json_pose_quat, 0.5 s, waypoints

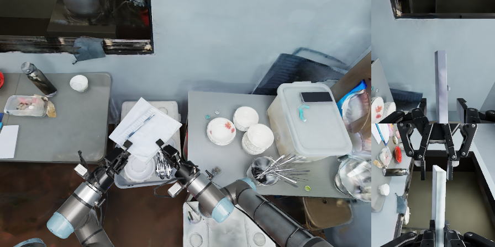R 468 26 405, 76 65 0, 0 0 100, 13. L 461 131 404, 80 -60 0, 0 0 100, 48. Camera 173 8 1143, 45 -9 -89, -5 -100 8
{"right": {"position": [0.468, 0.026, 0.405], "rotation": [0.296, 0.295, 0.643, 0.642], "gripper": 0.013}, "left": {"position": [0.461, 0.131, 0.404], "rotation": [0.633, 0.631, 0.319, 0.315], "gripper": 0.048}}

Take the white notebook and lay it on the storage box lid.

{"right": {"position": [0.570, -0.123, 0.382], "rotation": [0.356, 0.355, 0.612, 0.611], "gripper": 0.000}}
